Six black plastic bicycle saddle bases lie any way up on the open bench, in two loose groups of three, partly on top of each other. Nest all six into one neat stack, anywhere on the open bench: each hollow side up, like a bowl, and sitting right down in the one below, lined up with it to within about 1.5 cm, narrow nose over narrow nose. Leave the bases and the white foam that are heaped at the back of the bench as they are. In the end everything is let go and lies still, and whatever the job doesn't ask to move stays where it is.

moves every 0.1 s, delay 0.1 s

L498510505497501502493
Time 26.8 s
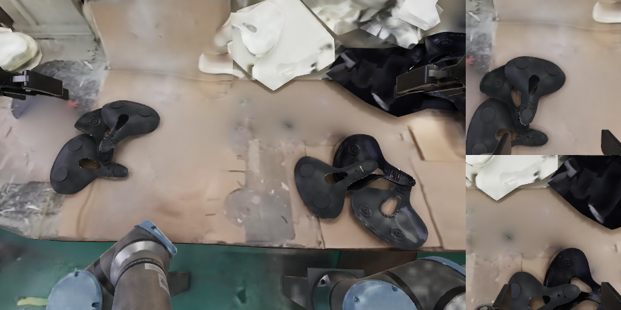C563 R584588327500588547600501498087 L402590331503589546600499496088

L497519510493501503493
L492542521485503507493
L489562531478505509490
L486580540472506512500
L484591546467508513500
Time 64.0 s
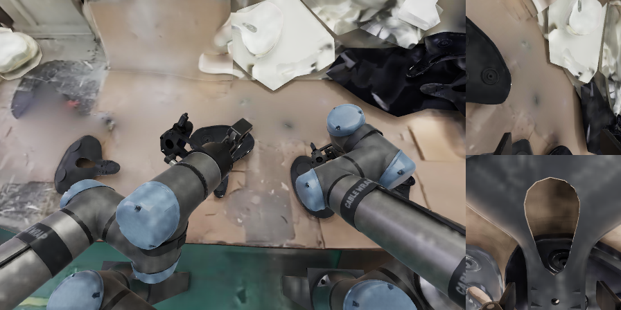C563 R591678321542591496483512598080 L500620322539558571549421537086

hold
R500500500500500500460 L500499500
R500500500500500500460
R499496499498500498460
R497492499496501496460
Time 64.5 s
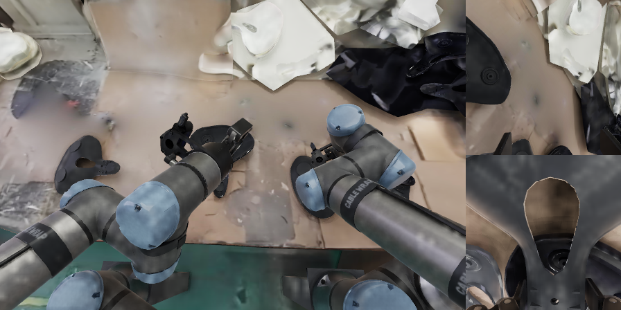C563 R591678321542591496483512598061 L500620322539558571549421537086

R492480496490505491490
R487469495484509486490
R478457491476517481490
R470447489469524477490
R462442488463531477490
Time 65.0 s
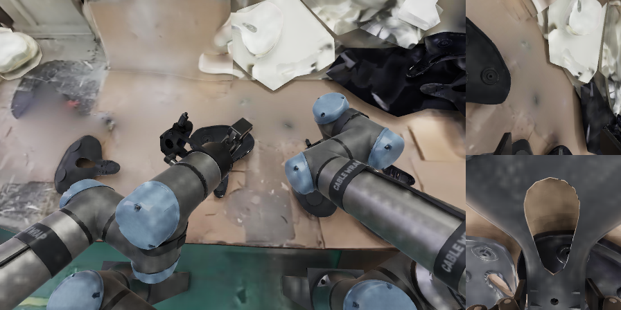C563 R588672320550584482492526596061 L500620322539558571549421537086

R455439489460537477490
R453438493461540481490 L502499500501497494500
R452437497463542484490 L504497500502495488500
R450432505472545489490 L509493499504490472500
R448427512481547493490 L514490498506487459500
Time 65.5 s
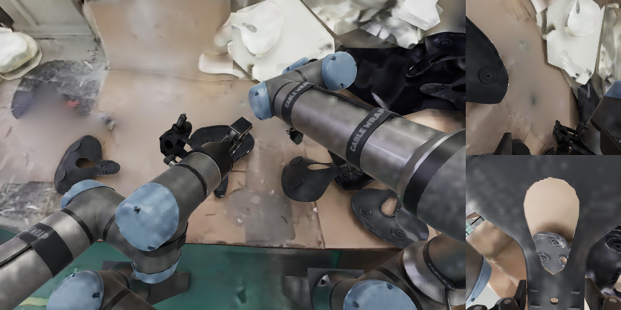C563 R576655317549557434533558574061 L500619323540556572545419537086

R442423519490552496490 L518486497507486446500
R437420524496556497490 L520483496508486438500
R432418527498560496490 L520481494507490432500
R430417530497562496490 L520480493506493429500
R429416531494563496490 L521480493505498427500
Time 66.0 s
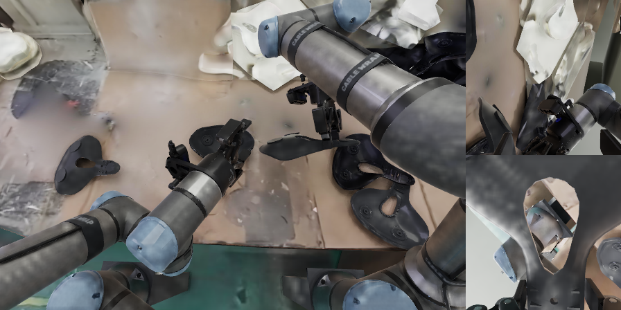C563 R558632322508546412567563539061 L506615323551526582493406534086

R429416532491563496490 L521479493504503424500
R431417532487561497490 L524479500504506431500
R433419532484559498490 L527479508504508438500
R444430527485549500490 L525483514503508455500
R454442523487540501490 L523487518502506471500
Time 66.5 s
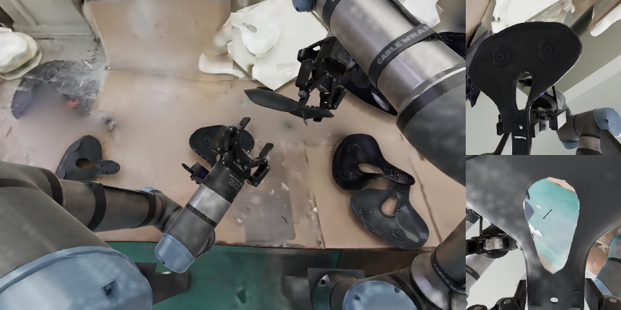C563 R537609331454538420578561484060 L513608323556485582435431532086

R470460516491527501490 L516492515501504484500
R482475510494517501490 L511496511500502492500
R490486505496509500490 L506498506500501496500
R495493502498504500490 L503500503
R498496501
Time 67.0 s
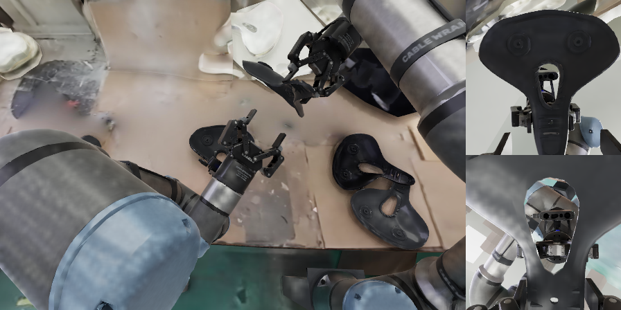C563 R528597336433531433569559458060 L517606327555474579425444534086

R499497500
R499497500
R500498500
hold
hold
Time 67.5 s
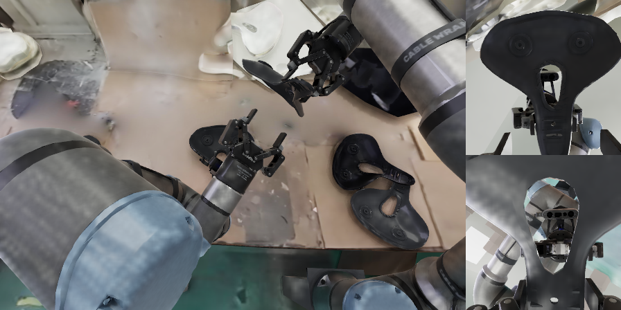C563 R528597336432530433568558456060 L518606328555473579424444534086

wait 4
L503498505
L506497510
L513493523
L520489534499499500500
L523488540
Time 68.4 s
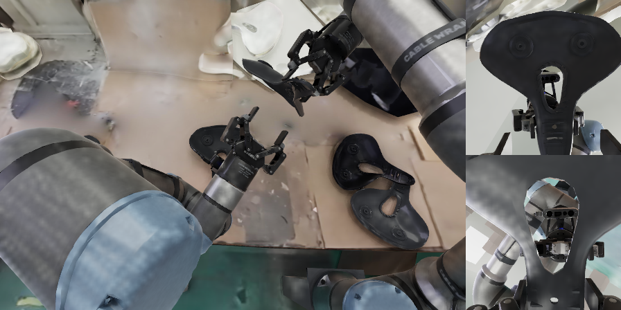C563 R528596336432531433569559457060 L519606330555473579424444534086

L525487543
L522488538
L520490532
L515493524
L511494518
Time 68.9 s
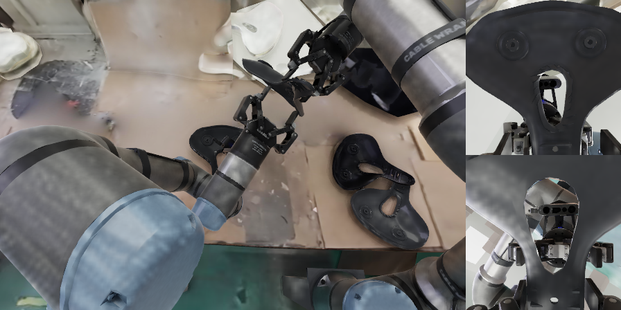C563 R528596336432531433569559457060 L526602341555474580424444534086

L507497512
L504498507
L502499504
L501499502
hold
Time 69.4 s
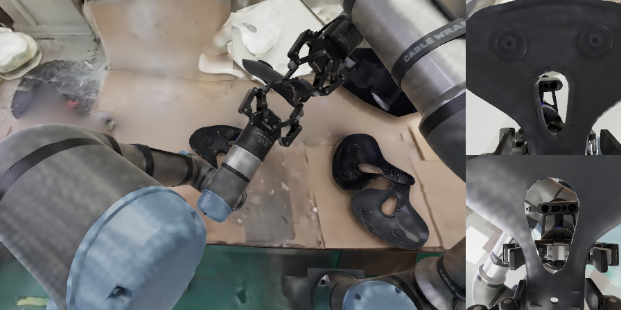C563 R528596336432531433569559457060 L528601344555474580424444534086

hold
hold
L500500501500500500460
L500500501500500500460
L500500501500500500460
hold
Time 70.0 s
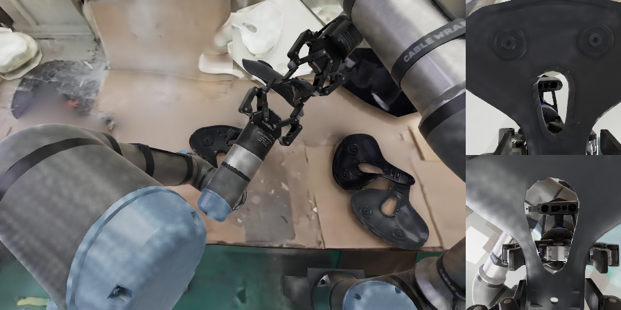C563 R528597336432530433569559457060 L528601345555474580424445534081

L500500500500500500460
L501500500499500500460
L501500500499500500460
L500500500500500500460
R500500500500500500525 L500500500
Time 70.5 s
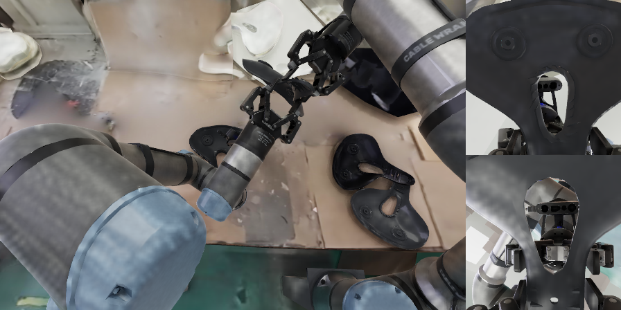C563 R528597336432531433569559457060 L528601345555474580424445534070

R500499500500500500525
R500499500500500500525
R500499500500500500525 L501500500
R505497505500500500525 L498501496
R510495510500500500511 L495502492
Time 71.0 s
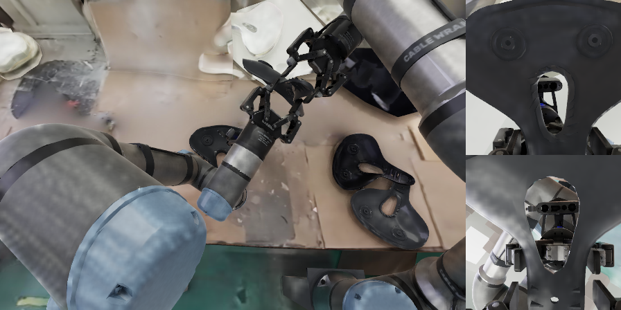C563 R528596336432530433569558457080 L528601345555474580424445534070

R525493520503500500500 L489508486500498506490
R538492528505499500500 L484514480499497512490
R555503523515498500500 L479522479499493526490
R568514516525496501500 L475529480498490538490
R579531501536492500500 L473535482498489550490
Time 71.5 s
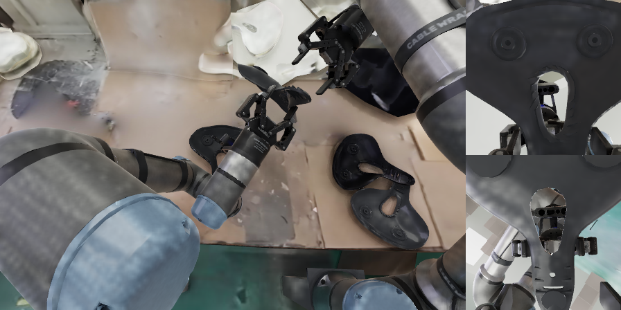C563 R536595342432534435569561460085 L525604341555480581429437532070

R586543490546489500500 L473539483498490558490
R591551481551485499500 L473542483497493563490
R593557476554483497500 L472543484496496565490
R594559474554479495500 L472544484495501566490
R595560473554477493500 L472544484494504566490
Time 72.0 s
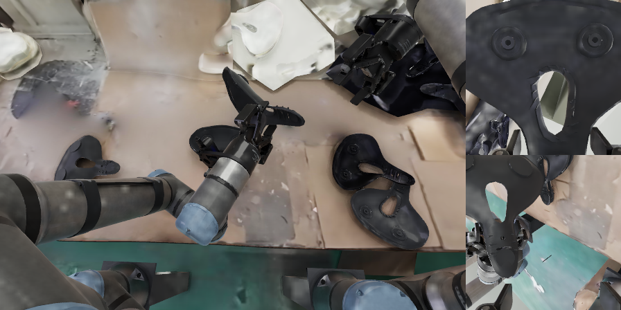C563 R561608339439561449571570499085 L517615337549512587473408529070

R595561472552474490500 L472544483492509566490
R596561472551472488500 L472543483491513566490
R596561471549470485500 L472543483489517564490
R596561471547468483500 L472542483487520563490
R595560471545467480500 L472541484485524561490
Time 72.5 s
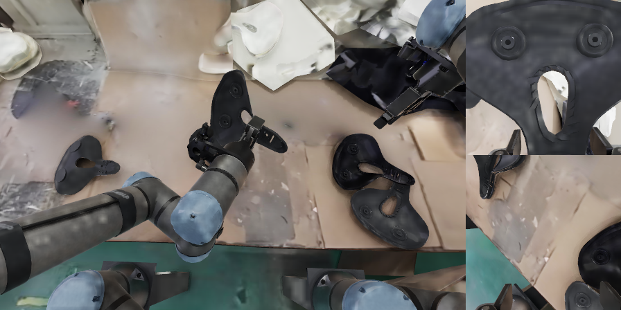C563 R589626330457587476570549552085 L509629333535548580539415534070

R595560471543466478500 L473541484483527559490
R584561475537469478500 L473541483481531557490
R574562478532472479500 L473541484479533555490
R552555485522480483500 L473540484477535551490
R534548491515486488500 L474539485476536547490
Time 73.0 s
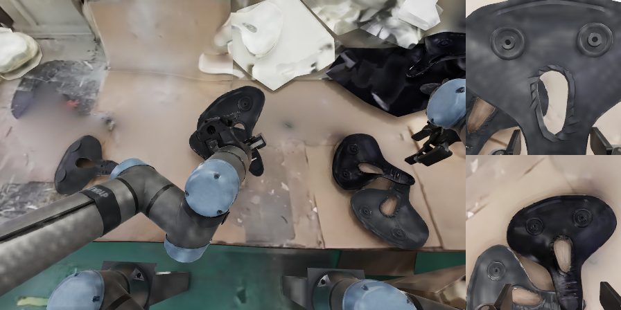C563 R615645322480598505553506585085 L502642328516577562588461526070

R519533495508492493500 L478532487478531538490
R510521497504496496500 L481527489481526530490
R505512498502498498500 L487518492487517520490
R502506499 L492511495492511512490
R501503499 L495505497495506507490
